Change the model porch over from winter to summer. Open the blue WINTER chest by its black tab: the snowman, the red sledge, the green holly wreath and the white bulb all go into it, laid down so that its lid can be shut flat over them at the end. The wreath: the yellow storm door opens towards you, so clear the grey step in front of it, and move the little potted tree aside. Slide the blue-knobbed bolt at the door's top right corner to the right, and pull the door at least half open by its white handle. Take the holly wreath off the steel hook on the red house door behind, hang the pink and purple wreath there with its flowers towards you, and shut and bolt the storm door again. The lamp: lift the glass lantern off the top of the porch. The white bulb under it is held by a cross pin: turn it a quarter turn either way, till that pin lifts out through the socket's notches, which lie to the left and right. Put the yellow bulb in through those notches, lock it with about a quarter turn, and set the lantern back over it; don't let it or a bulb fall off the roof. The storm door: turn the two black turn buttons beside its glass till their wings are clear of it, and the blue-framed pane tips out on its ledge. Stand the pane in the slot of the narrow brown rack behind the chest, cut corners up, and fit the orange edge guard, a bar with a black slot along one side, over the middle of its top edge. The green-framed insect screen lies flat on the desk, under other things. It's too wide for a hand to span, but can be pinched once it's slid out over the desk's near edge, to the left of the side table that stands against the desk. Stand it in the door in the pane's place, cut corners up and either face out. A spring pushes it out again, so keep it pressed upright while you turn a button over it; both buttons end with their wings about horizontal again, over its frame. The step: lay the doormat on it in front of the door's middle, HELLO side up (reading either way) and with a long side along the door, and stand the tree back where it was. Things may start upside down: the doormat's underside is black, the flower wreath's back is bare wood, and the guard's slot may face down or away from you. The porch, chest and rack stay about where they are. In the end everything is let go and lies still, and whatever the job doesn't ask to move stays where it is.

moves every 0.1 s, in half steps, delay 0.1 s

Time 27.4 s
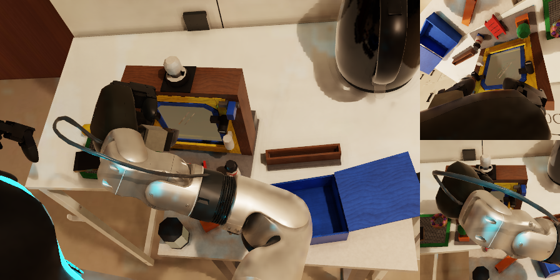C559 R455625332546582534425516565043e494618291 L396632322528594479559501581031e371607265

R513454565528538479500
R513456565528538479500
R511466553523532483500
R513478537517522487500
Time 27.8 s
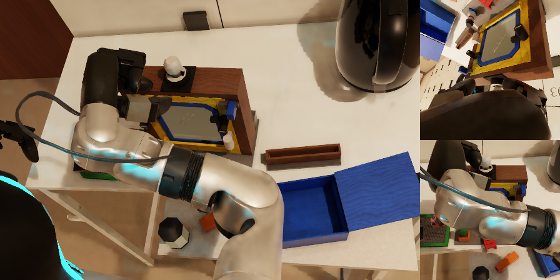C559 R455618342561571535440513579043e487612295 L396632322528594479559501581031e371607265

R510484527512516491500e491474508
R508484523511512493500e492470509
R502486520510510494500
R505490519507510495500
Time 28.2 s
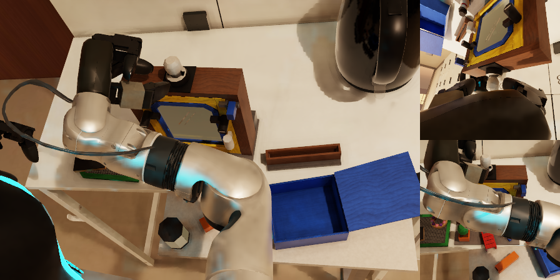C559 R456616346567566535446511583043e484608296 L396632322528594479559501581031e371607265

R506488517509510496500
R506486513508508498500
R507486508506506497500
R506488506505504499500
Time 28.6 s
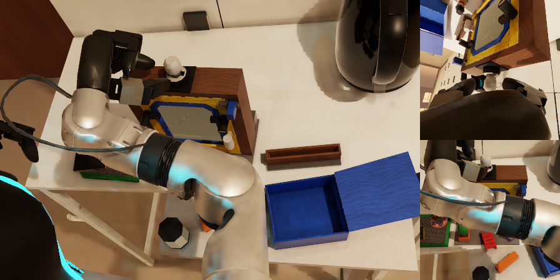C559 R456616347568565533449510585043e483607296 L396632322528594479559501581031e371607265

R504488505505502499500
R504488505
R504490505
R504492505
R502494504
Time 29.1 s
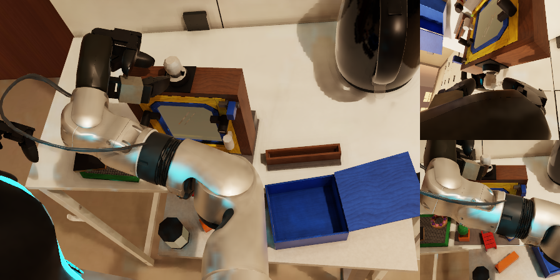C559 R456615347569564534449509585043e483607297 L396632322528594479559501581031e371607265

R502496501
hold
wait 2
R509506505
R514512508
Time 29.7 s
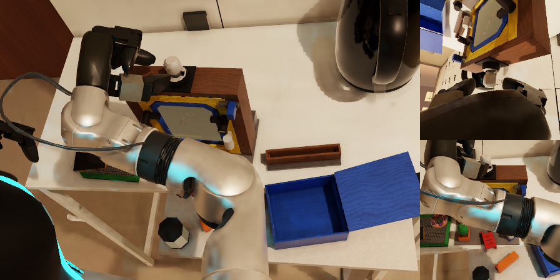C559 R457615348569563534450509586043e483607297 L396632322528594479559501581031e371607265

R516518509
R510516506
R509514505e511494502
R509512505e511492502
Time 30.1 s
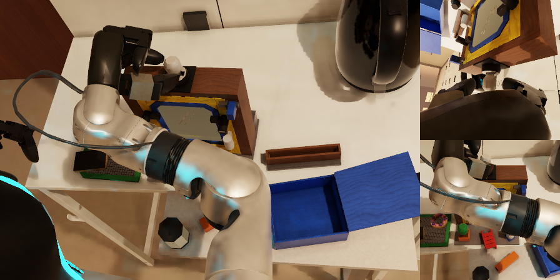C559 R459617349569563535450508586042e485608296 L396632322528594479559501581031e371607265

R510516503
R510518503
R508516502
R503512502
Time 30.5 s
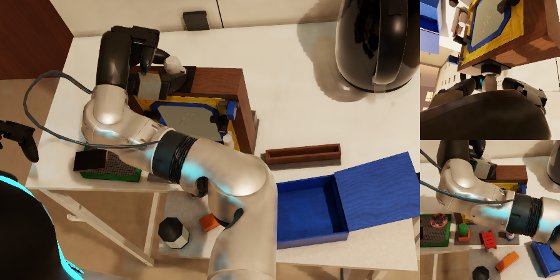C559 R462619350569563535450508586042e486608296 L396632322528594479559501581031e371607265

R500508500
R498506499497500501460
R498506499497500501460
R500506500497500501473
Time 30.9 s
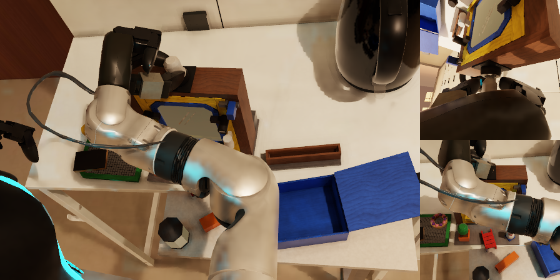C559 R461619350569563535449508586021e487608296 L396632322528594479559501581031e371607265

R500506500497500501483
R500506500498500499483
R500506500498500499483
R501504498
R498504499
R498504499
R501504498
hold
hold
R500504500
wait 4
R498504499
hold
R500502500498484499490
R500502500498466499490
R498502496498454499490
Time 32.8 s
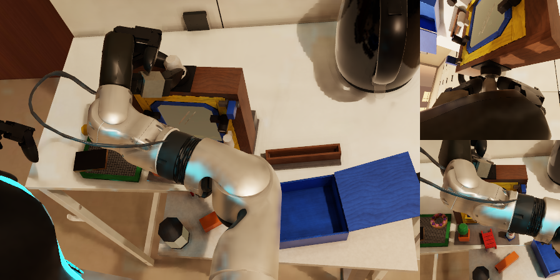C559 R462619351566563541442508581021e490608296 L396632322528594479559501581031e371607265

R498502496497454501490
R496502495497454501490
R496502495497454501490
R496502495497452501490
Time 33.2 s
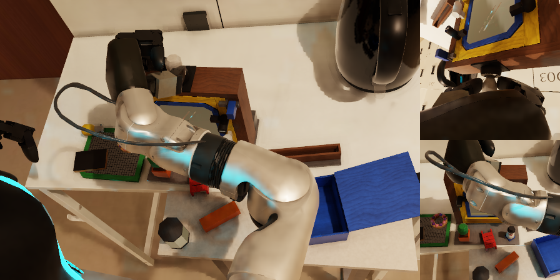C559 R462619351552563557422508562021e500608294 L396632322528594479559501581031e371607265

R497502498497452501490
R498502496497452501490
R498504496497454501490
R498504496498454499490
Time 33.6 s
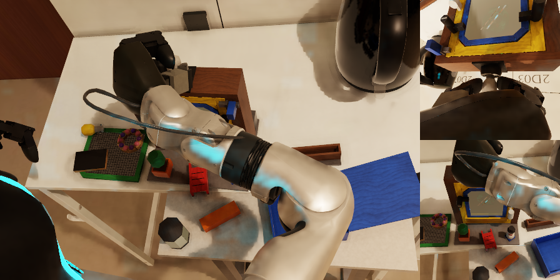C559 R462619350533564570408508537021e508606291 L396632322528594479559501581031e371607265

R498504496498454499490
R498504496496452500490
R498504496496452500490
R500504496497452498490
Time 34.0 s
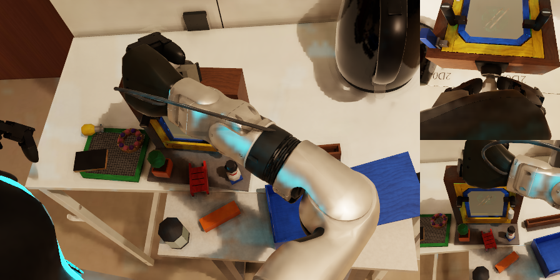C559 R462619350512564576401507510021e512603289 L396632322528594479559501581031e371607265

R500506496497454498490
R502506497497454498490
R502506497497454498490
R504506498498454496490
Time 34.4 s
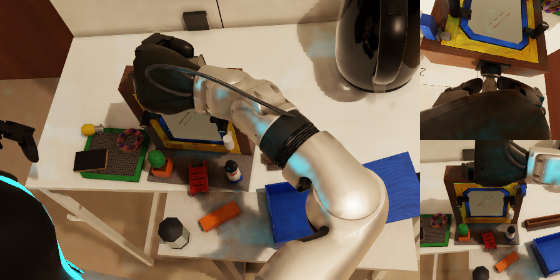C559 R462619350490564576402506481021e512600289 L396632322528594479559501581031e371607265

R504506498498454496490
R504506498498454496490
R505506499497454498490
R505506499497472498490
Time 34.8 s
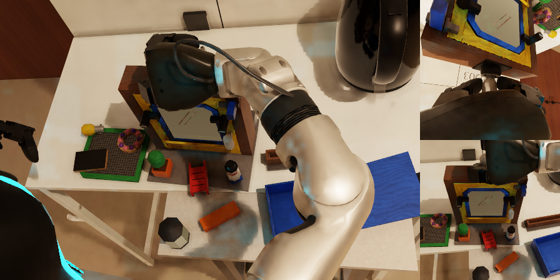C559 R462619350469564570411507454021e509597291 L396632322528594479559501581031e371607265

R508506498497488498490
R504498498
R502488497
R501482498
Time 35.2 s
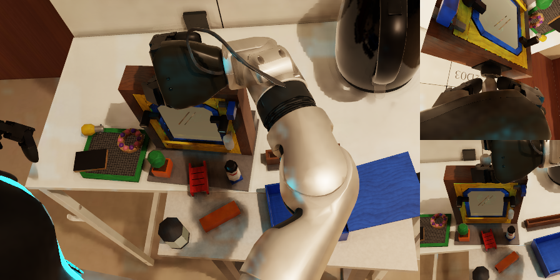C559 R462619349465565567414507449021e506596293 L396632322528594479559501581031e371607265

R501476498
R502468501
R502464501
R501470503
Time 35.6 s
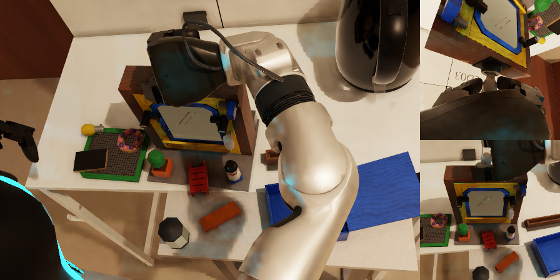C559 R462617349466567566415507449021e506595293 L396632322528594479559501581031e371607265

R501478503
R501484503
R499484502
R499484502
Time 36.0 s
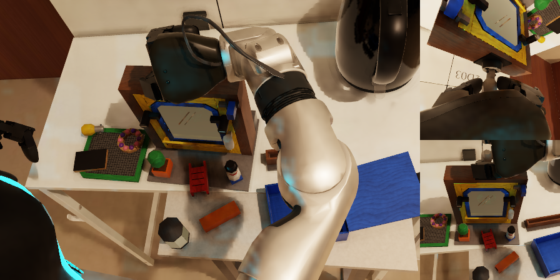C559 R462616349466567566414507449021e506594293 L396632322528594479559501581031e371607265

R501484503
R499488502
R499492502
R500496500
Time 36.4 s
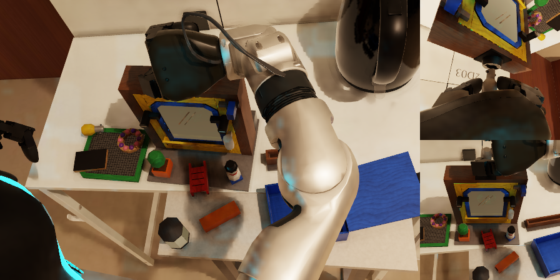C559 R462614349465566567414506449021e506593293 L396632322528594479559501581031e371607265

hold
hold
hold
hold
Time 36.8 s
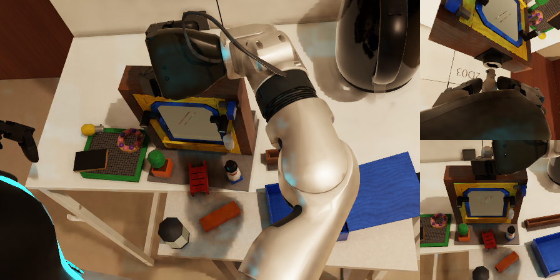C559 R462614349466566567414507449021e507593292 L396632322528594479559501581031e371607265

R507494488496506495490
R515488478490512490490
R523496460481518485490
R523510448476522482490
R527520442473524480490
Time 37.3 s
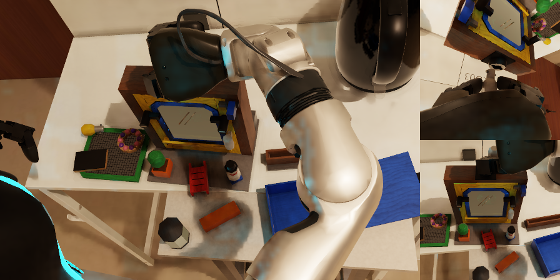C559 R468613345480574565409511460021e513591289 L396632322528594479559501581031e371607265

R528526440474524478490
R531530442472524477490
R533534443474524478490
R535538447472524477490
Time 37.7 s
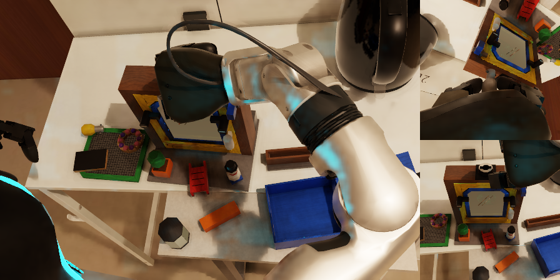C559 R475617335502584554406520473021e519589282 L396632322528594479559501581031e371607265

R537540447472524477490
R540544451473524475490
R541548452473526475490
R543552453474526473490
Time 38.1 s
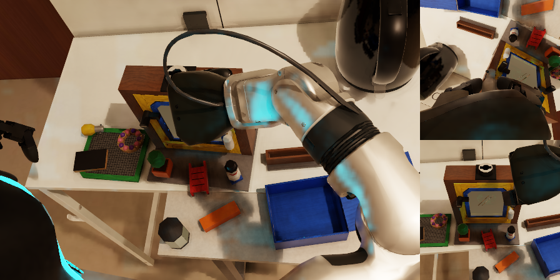C559 R482623326523589540407532484021e523588278 L396632322528594479559501581031e371607265

R544552456474528473490
R545554459476528474490
R546556460476528474490
R548556461476526473490
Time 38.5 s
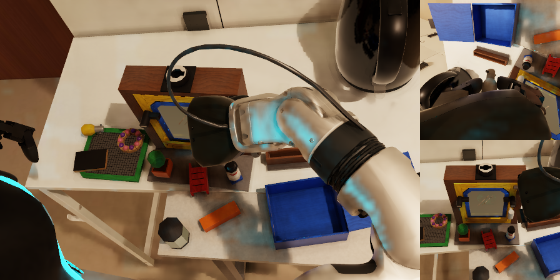C559 R490631319543588522411545493021e524588275 L396632322528594479559501581031e371607265

R547556462476526473490
R549558466476528470490
R550560469476528470490
R549560471477528471490
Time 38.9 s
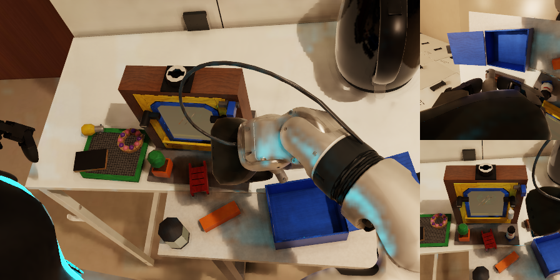C559 R498640313560580503420560499021e525591275 L396632322528594479559501581031e371607265

R550560473477528471490
R550560478478530469490
R553560480479530467490
R554560483481530468490
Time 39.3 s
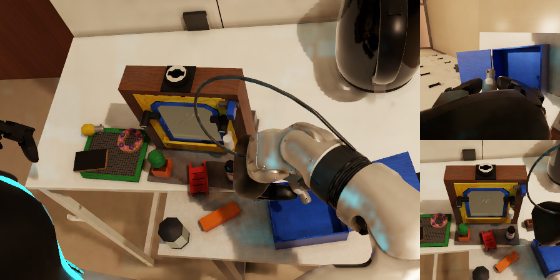C559 R505649309572567483432573502021e524595277 L396632322528594479559501581031e371607265

R554556487483528469490
R539538492489518480490
R534534494489516482490
R531534495491514483490
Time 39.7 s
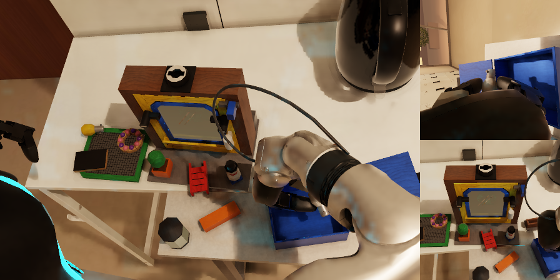C559 R511656307576556469442581504021e522599279 L396632322528594479559501581031e371607265

R525530496492510486490
R521528496496506491490
R514528496497502494490
R510530494499502495490
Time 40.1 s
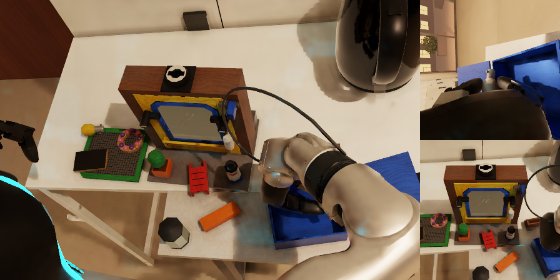C559 R514661307578551463446584504021e521601281 L396632322528594479559501581031e371607265

R509520496
R509518496
R506520497
R506524497
